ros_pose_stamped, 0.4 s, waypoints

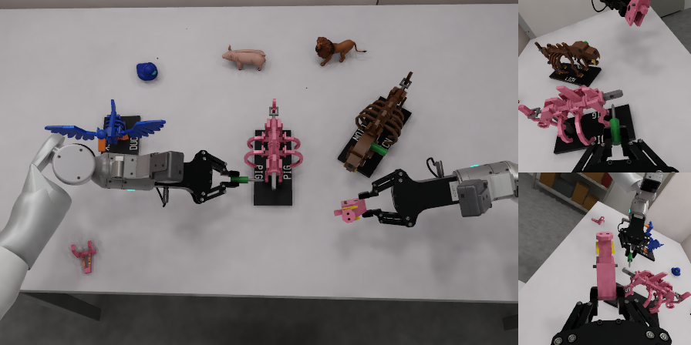R 408 -176 149, -7 97 -23, 86 18 47, 22. L 481 38 96, 5 -93 -36, -96 5 -26, 11. Camera 156 -5 848, 41 0 -91, -3 -100 -1
right_pose: {position: {x: 0.4083, y: -0.1764, z: 0.1488}, orientation: {x: -0.371, y: -0.691, z: -0.523, w: 0.334}}
right_gripper: {position: 0.0217}
left_pose: {position: {x: 0.4811, y: 0.0384, z: 0.0957}, orientation: {x: 0.515, y: -0.646, z: 0.460, w: 0.325}}
left_gripper: {position: 0.0109}

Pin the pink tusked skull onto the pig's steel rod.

right_pose: {position: {x: 0.4167, y: -0.1297, z: 0.1419}, orientation: {x: -0.239, y: -0.843, z: -0.404, w: 0.262}}
right_gripper: {position: 0.0000}
left_pose: {position: {x: 0.4811, y: 0.0384, z: 0.0957}, orientation: {x: 0.515, y: -0.645, z: 0.461, w: 0.324}}
left_gripper: {position: 0.0000}
